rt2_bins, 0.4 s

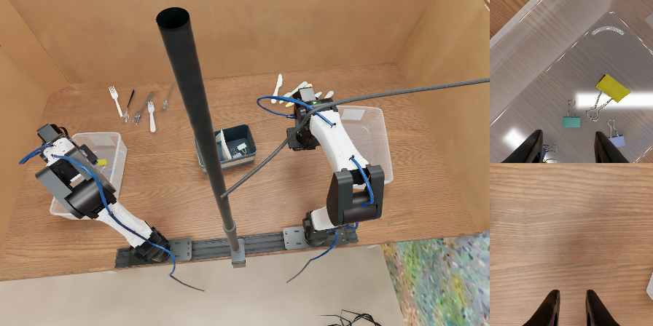R 268 -232 164, 16 0 -99, 0 -100 0, 19. L 313 515 89, 27 25 -93, 66 -75 -1, 36. Camera -188 -23 965, 46 -2 -89, -9 -100 -2

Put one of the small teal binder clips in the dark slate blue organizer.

0 128 128 128 128 128 128 202 128 128 122 129 129 128 158
